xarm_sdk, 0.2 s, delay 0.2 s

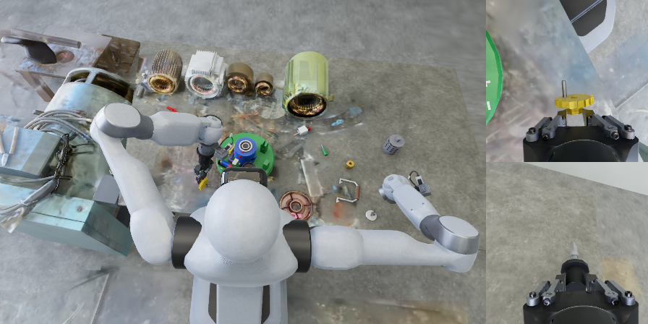R 216 -780 67, -21 -70 -68, -97 4 25, 30. L 351 185 105, -29 20 -93, -76 54 36, 24. Camera -170 2 1291, 46 0 -89, 2 -100 1
right.set_servo_cartesian([216.0, -779.6, 67.2, 159.7, -43.1, -78.0])
right.set_gripper_position(283)
left.set_servo_cartesian([350.8, 185.3, 104.7, 159.2, -0.2, -125.2])
left.set_gripper_position(225)

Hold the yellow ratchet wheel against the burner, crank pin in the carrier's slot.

right.set_servo_cartesian([215.9, -779.5, 67.2, 159.7, -43.1, -78.1])
right.set_gripper_position(0)
left.set_servo_cartesian([352.5, 184.5, 160.5, 159.5, -0.1, -125.3])
left.set_gripper_position(0)
